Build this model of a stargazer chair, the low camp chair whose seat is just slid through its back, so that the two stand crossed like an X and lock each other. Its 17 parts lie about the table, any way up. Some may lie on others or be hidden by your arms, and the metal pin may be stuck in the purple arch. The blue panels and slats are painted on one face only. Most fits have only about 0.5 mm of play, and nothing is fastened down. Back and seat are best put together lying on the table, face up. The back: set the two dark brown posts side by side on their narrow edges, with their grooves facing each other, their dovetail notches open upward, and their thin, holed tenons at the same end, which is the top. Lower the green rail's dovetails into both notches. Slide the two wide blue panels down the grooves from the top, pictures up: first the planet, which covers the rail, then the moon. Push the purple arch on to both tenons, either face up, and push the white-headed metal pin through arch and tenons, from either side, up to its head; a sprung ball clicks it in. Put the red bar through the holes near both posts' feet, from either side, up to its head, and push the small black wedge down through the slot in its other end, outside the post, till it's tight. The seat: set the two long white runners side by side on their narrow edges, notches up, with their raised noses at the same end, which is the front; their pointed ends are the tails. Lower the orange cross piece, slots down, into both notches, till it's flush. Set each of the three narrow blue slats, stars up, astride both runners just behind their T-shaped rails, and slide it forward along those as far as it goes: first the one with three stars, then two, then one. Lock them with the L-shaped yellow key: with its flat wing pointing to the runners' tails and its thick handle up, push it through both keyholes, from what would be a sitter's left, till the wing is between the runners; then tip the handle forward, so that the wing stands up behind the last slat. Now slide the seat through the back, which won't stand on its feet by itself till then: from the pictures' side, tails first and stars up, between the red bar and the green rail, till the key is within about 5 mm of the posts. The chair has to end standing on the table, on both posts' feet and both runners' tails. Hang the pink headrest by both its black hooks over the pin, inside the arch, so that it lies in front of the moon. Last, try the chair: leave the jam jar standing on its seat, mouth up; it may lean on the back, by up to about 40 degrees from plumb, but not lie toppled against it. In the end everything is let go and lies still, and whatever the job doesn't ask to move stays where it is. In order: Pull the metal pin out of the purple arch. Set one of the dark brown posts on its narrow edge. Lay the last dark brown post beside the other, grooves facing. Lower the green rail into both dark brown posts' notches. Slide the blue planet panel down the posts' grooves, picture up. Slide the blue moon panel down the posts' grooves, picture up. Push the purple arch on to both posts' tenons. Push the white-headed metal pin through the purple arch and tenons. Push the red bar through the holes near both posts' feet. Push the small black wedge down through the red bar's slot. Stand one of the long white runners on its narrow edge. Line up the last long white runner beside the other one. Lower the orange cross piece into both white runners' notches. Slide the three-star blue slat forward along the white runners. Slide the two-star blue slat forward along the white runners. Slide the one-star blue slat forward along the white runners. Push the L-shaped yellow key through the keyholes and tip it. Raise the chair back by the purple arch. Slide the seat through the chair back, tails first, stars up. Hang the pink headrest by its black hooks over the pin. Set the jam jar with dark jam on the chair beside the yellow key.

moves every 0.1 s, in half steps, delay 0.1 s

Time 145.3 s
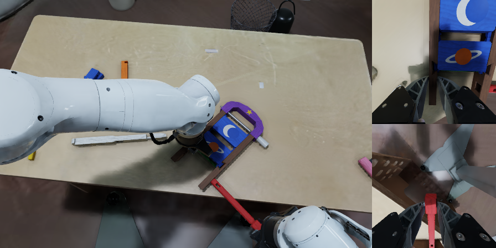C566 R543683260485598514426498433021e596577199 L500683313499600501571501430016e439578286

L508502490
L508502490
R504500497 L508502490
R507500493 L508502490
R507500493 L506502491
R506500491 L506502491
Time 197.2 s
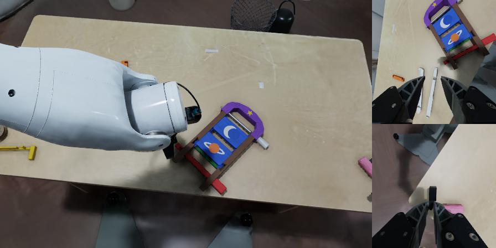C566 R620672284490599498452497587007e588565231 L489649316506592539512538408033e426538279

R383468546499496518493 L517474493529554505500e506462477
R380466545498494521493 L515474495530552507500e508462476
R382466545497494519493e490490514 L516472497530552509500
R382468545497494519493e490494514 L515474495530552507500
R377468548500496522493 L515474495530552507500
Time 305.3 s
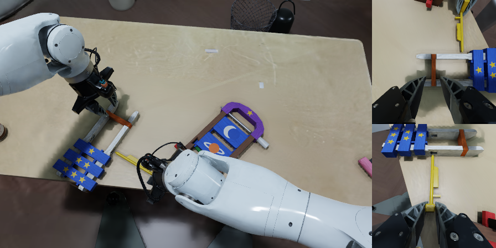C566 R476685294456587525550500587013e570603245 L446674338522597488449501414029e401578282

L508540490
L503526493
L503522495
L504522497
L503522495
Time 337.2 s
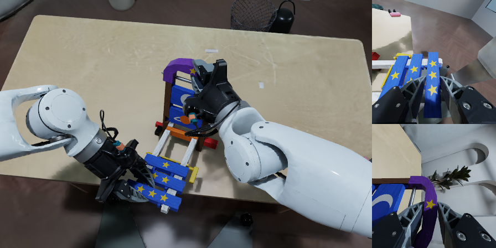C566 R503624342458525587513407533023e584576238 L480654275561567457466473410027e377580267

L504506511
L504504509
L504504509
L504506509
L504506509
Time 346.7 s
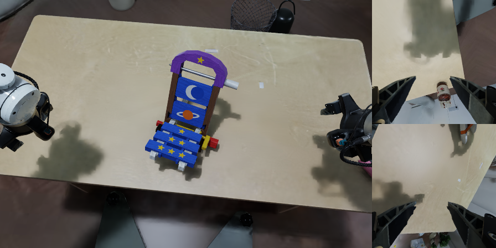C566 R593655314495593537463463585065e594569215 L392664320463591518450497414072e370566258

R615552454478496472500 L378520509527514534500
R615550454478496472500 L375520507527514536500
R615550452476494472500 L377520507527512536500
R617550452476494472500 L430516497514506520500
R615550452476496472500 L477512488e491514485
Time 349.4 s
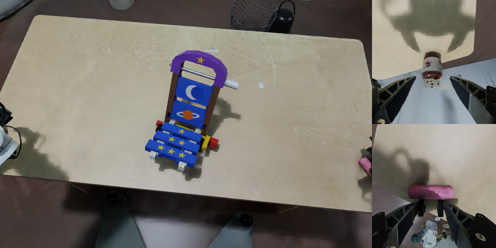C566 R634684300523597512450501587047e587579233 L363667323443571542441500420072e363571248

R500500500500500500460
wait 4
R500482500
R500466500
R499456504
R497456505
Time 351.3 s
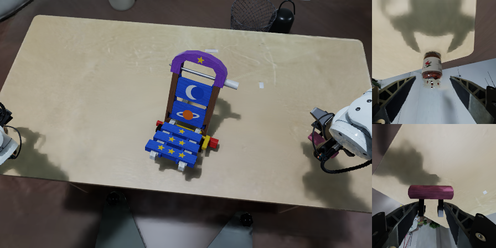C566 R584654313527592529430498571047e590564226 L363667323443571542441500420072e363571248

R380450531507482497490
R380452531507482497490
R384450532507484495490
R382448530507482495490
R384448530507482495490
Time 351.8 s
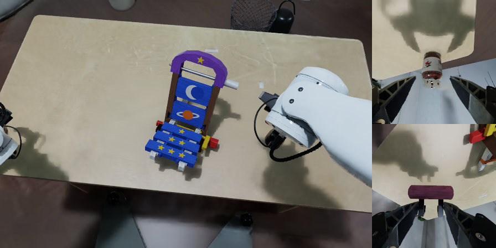C566 R554642321526589538420497560047e583560237 L363667323443571542441500420072e363571248

R386448530509482494490
R382452530509482494490
R382460530507482495490
R380470533507482495490
R380478533509484494490
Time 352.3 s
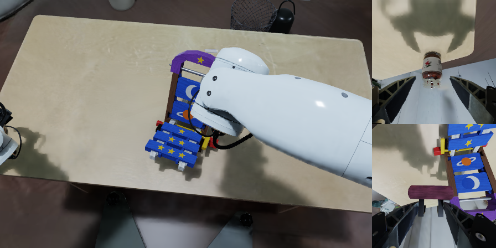C566 R523631329523584548411498546047e569555252 L363667323443571542441500420072e363571248

R382488532507484495490
R387492536507484495490
R435504535506490497490
R481516530
R509526529e485504509
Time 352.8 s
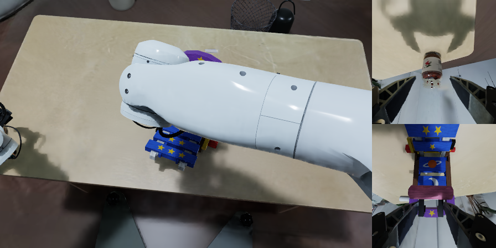C566 R502630338521581555407499536047e553555262 L363667323443571542441500420072e363571248

R512530530e485506509
R512518518
R505508505
hold
hold
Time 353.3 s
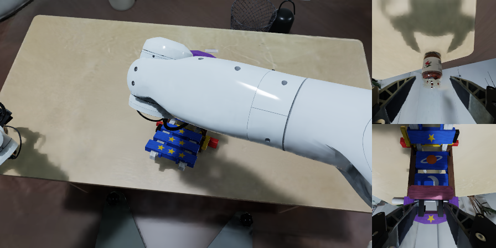C566 R504634341521581555407499536047e551556263 L363667323443571542441500420072e363571248

hold
R503504504
R506508509
R506510509500502498490
R506510509
R506508509
R506508511
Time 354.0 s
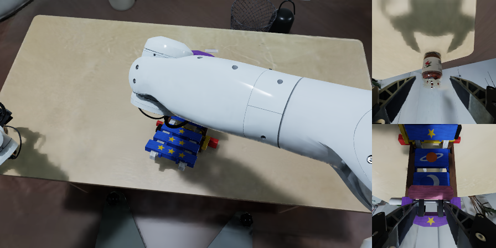C566 R505636344522581555407500537047e550557264 L363667323443571542441500420072e363571248

R504508511
R504510511
R506508509
R503510504502500498490
R500512498504500497490
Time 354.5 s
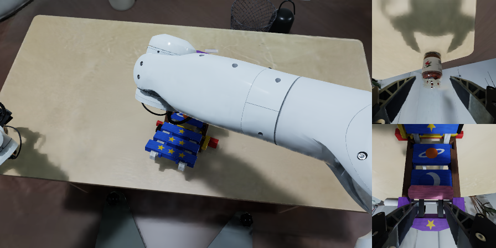C566 R506638346522580556407500537047e550559264 L363667323443571542441500420072e363571248

R499512496
R499512494504500499490
R497512494506500499490
R496514491504500497490
R499508494
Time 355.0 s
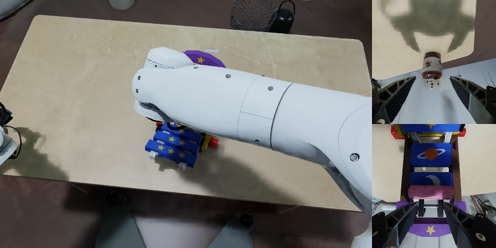C566 R505640345523577559407500537047e549560265 L363667323443571542441500420072e363571248

R501506496
hold
hold
R502502500500500500514
R502502500500500500510
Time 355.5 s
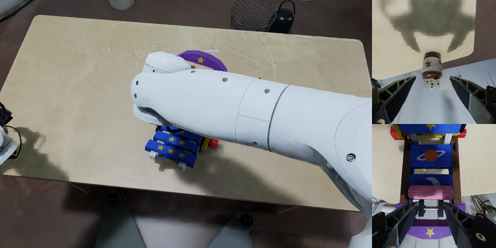C566 R505641345524577559407500537048e549560265 L363667323443571542441500420072e363571248

R502502500500500500507
R500500500
hold
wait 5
R492476481 L488516514
R485452464 L477534527502500502500
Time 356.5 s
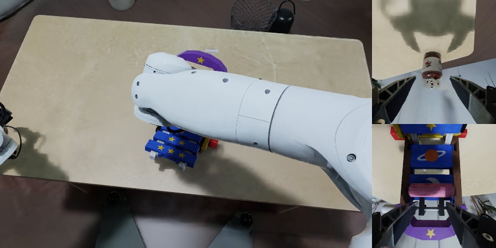C566 R506640343524578558407501538057e551559264 L362669324444571542441501420072e364571249

R504460455 L478530522
R531484449 L486520511
R546498442 L492512510
R526498465 L495506505
R526498465 L495508505
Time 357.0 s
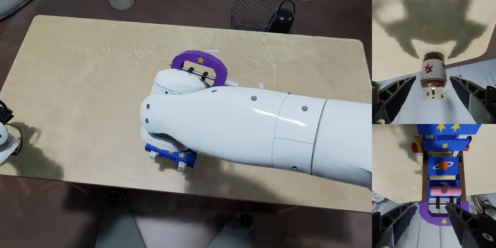C566 R511635332523577559407500537057e560554258 L359674327443570543441500419072e366573253

R538498452 L491510508
R546500442 L489512508
R526498467 L493508505
R526498467 L498504502
R538498452e534482465
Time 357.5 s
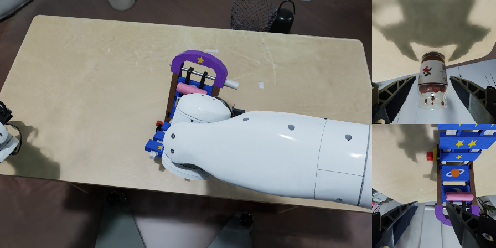C566 R519635321523577559407500537057e568552251 L357676328442570543441500419072e366573254

R548502442e541482456
R528500466
R526500465 L501498504500500500460
R536498453 L500498502500500500460
R543502447 L500500502500500500460
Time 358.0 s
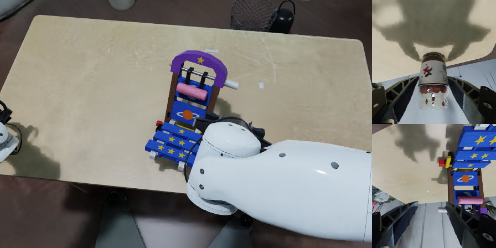C566 R529635309523577559407500537057e576550242 L357676329443570543441500419055e367573255

R528500466 L500500502500500500460
R521500472 L500500502500500500460
R523500471 L500500500500500500460
R523502471
R518500478
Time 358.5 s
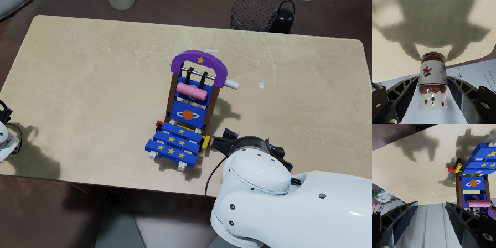C566 R535635302523577559407500537057e583551234 L357676329443570542441500419055e367573255

R513498483e507492482
R512500486e503490485
R510498488
R510498488
R510500488
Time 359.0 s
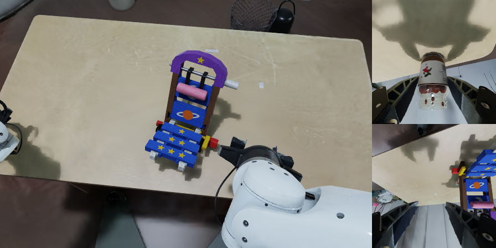C566 R538635298523577559407500537057e585550229 L357676329443570542441500419055e367573255

R510500488
R507500493
hold
hold
hold
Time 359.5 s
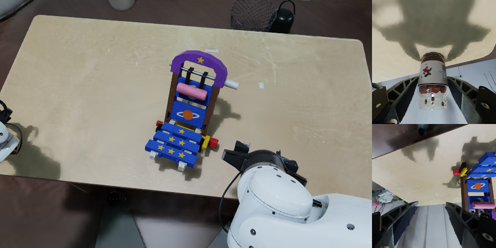C566 R539635296524577559407500537057e587551226 L357676329443570542441500419055e366573254

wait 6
L500470500
L500440500
L555444502499514494490
L610464500494528489490
L635474495490534488490
L631472496492534487490
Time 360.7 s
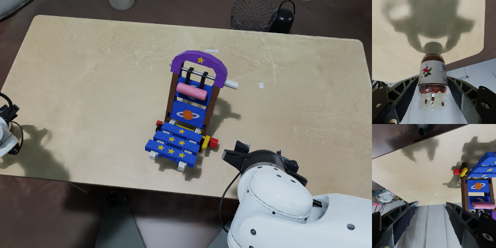C566 R539635296524577559407500537056e587551226 L374666327454575546428499430055e364570250

L632470500492534489490e503500507
L632470498490534492490e510500519
L635474495488536492490
L635476493486536492490
L634470497488534492490
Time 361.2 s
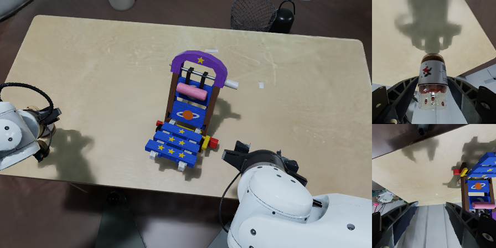C566 R539635296524577559407500537056e587551226 L409660325476584548410499456055e368568256

L632468498489534494490
L632468498487536496490
L634468497487536496490e549496554
L632468500489534496490e555500553
L633474493487532496490
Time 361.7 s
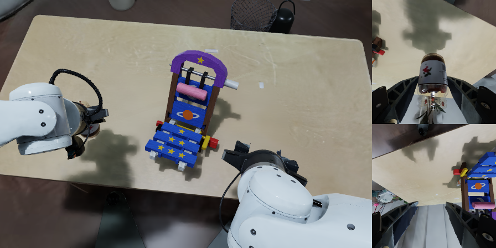C566 R539635296524577559407500537056e587551226 L443653324494591542401500486055e380564269

L631472494486534501490
L632470498486536501490
L632472500488534500490
L632476500488532500490e594504543
L633492495486534503490e603516540
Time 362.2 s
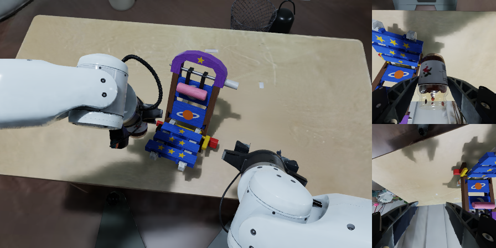C566 R539635296524577559407500537056e587551226 L476647322505596529402499518055e401562281

L635506493486534503490
L600520500490524502490
L565528508494514501490
L530538517
L514544518
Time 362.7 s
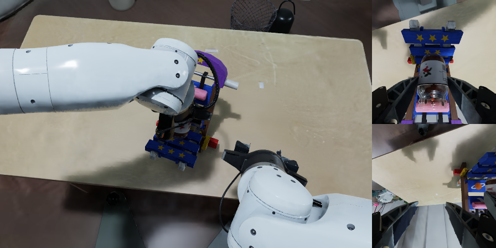C566 R539635296524577559407500537056e587551226 L499652322508598520407500537055e420566287

L502528510
L500510502
hold
hold
hold
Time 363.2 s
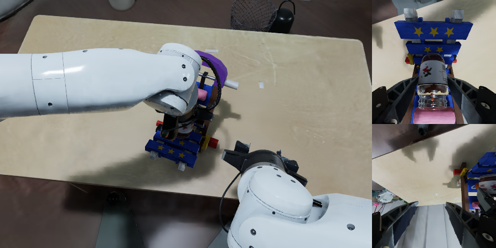C566 R539635296524577559407500537056e587551226 L499655324508598520407500536055e422568287

hold
L501506506502500500490
L502512510506500499490
L501512508
L503510506
L504508509
L502508510
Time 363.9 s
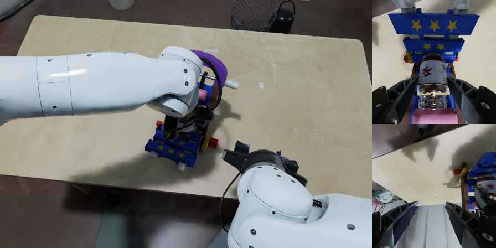C566 R539635296524577559407500537056e587551226 L500658326508597523407500536055e423570287

L501510508
L501510506
L499506504500500500516
L498502500500500500516
L498502500500500500513
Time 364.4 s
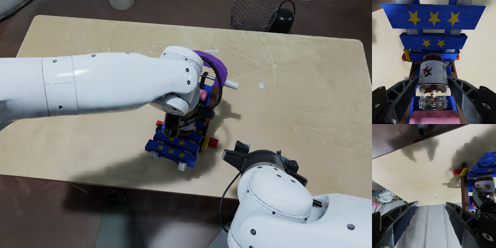C566 R539635296524577559407500537056e587551226 L501659327509597523407500536068e424570287

hold
hold
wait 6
L499472492
L495442485
L498422488
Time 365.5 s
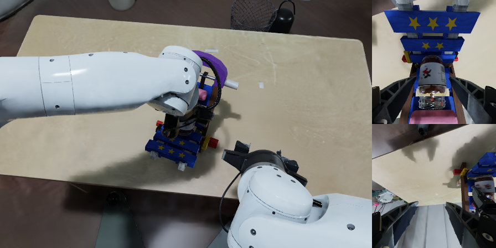C566 R539635296524577559407500537056e587551226 L499655325508597522407500536069e422568287

L498422488
L497424486
L497422486
L499452494
L502480502
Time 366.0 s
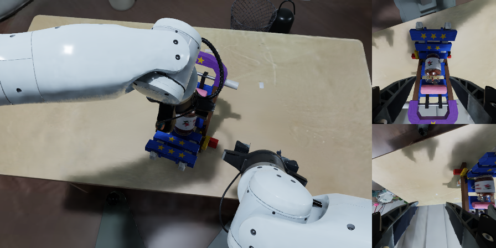C566 R539635296524577559407500537056e587551226 L499638322509597523407500536069e419560286

hold
hold
hold
hold
hold
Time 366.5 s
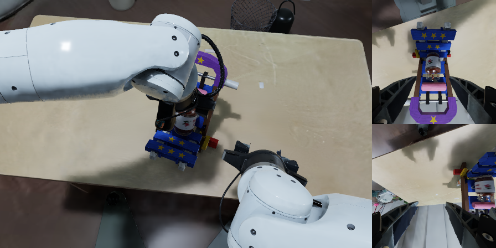C566 R539635296524577559407500537056e587551226 L498638322509597523407500536069e418559286

hold
hold
hold
hold
hold
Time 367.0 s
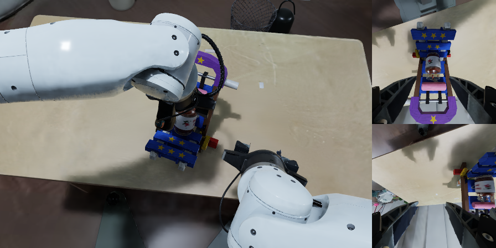C566 R539635296524577559407500537056e587551226 L498637322509597523407500536069e418559286

hold
hold
hold
hold
hold
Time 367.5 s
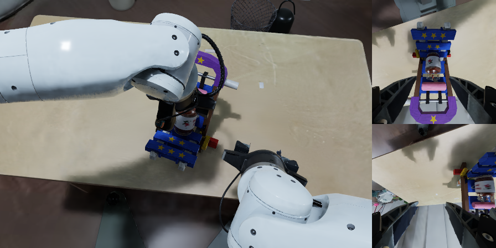C566 R539635296524577559407500537056e587551226 L498637322509597523407500536069e418559286

done
